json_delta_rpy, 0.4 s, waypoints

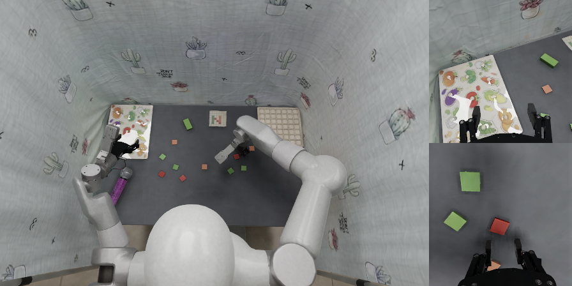R 477 -159 37, 0 0 -100, 75 66 0, 33. L 467 322 200, 79 -21 -58, -29 -96 -4, 71. Camera 64 -27 1223, 36 -1 -93, 0 -100 1

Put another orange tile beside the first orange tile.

{"right": {"position": {"x": 23.9, "y": -59.7, "z": -13.2}, "rotation": {"roll": -0.1, "pitch": 0.2, "yaw": -28.6}, "grip": 0.48}}
